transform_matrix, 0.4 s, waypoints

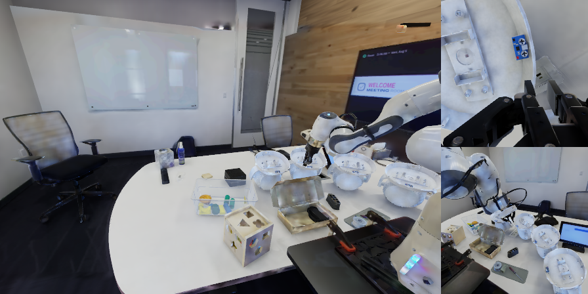R 630 -159 205, 37 -15 -92, -70 60 -39, 21. Camera -150 634 655, 89 -29 -35, -29 -96 3
matrix: -0.606 -0.703 0.371 0.630 -0.787 0.597 -0.154 -0.159 -0.113 -0.386 -0.916 0.205; gripper: 0.021

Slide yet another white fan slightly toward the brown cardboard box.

matrix: -0.614 -0.700 0.364 0.641 -0.784 0.595 -0.178 -0.169 -0.092 -0.395 -0.914 0.174; gripper: 0.020
